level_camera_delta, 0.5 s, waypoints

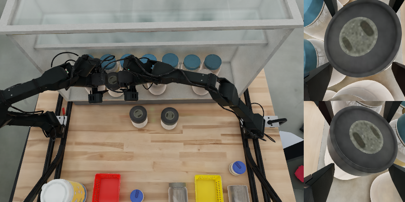R -154 860 488, -69 68 25, -1 -36 93, 64. L -228 859 485, 48 80 37, 4 40 -92, 70. Camera 1051, -2 91 41, 100 2 0

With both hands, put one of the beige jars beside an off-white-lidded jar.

R509493499500500500504 L493490497500500501504
